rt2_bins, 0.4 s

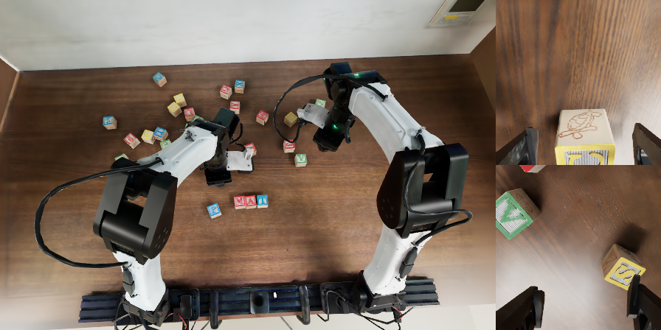R 406 -210 89, 0 -1 -100, 83 -56 0, 61. L 339 99 22, -1 0 -100, -99 -13 1, 62. Camera 70 25 794, 36 -1 -93, -4 -100 0

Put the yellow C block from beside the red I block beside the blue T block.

0 128 128 128 128 128 128 100 128 128 128 128 128 128 211
